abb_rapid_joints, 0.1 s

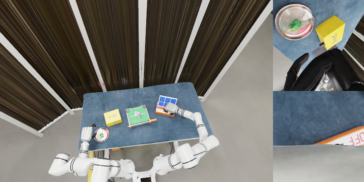R joints 19 -95 81 -57 -54 -46 -101, 444 -289 56, -19 18 -96, 67 75 1, 39, tips -19 94 113, -35 126 136, -30 86 77, -42 85 60, -61 80 54. L joints -15 -74 13 -92 -98 -99 -171, 319 358 156, 42 -55 -72, 85 -3 52, 45, tips 12 90 118, 34 127 143, 31 83 84, 45 84 68, 61 80 58. Camera -95 34 1296, 55 -3 -83, -10 -99 -3
T_ROB_R: MoveAbsJ [18.6,-94.6,81.2,-57.1,-53.6,-45.5,-101.0], vmax, fine, tool0;
T_ROB_R: g_MoveTo 38.7;
T_ROB_R: Set_thumb [-19.0,94.4,112.9];
T_ROB_R: Set_index [-35.4,125.9,135.7];
T_ROB_R: Set_middle [-30.1,86.3,77.4];
T_ROB_R: Set_ring [-42.0,85.5,59.8];
T_ROB_R: Set_little [-61.0,80.4,53.8];
T_ROB_L: MoveAbsJ [-14.8,-73.6,13.4,-92.0,-97.7,-98.5,-171.4], vmax, fine, tool0;
T_ROB_L: g_MoveTo 44.8;
T_ROB_L: Set_thumb [11.7,89.6,118.3];
T_ROB_L: Set_index [33.7,126.9,143.1];
T_ROB_L: Set_middle [30.7,82.9,83.5];
T_ROB_L: Set_ring [44.6,83.9,67.6];
T_ROB_L: Set_little [60.8,80.5,57.6];

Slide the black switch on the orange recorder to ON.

T_ROB_R: MoveAbsJ [18.4,-94.3,81.2,-57.3,-53.8,-45.4,-100.9], vmax, fine, tool0;
T_ROB_R: g_MoveTo 44.9;
T_ROB_R: Set_thumb [-18.9,94.5,112.6];
T_ROB_R: Set_index [-35.4,125.7,135.6];
T_ROB_L: g_MoveTo 50.2;
T_ROB_L: Set_thumb [11.6,89.8,117.9];
T_ROB_L: Set_index [33.7,126.5,143.0];
T_ROB_L: Set_little [60.8,80.5,57.5];
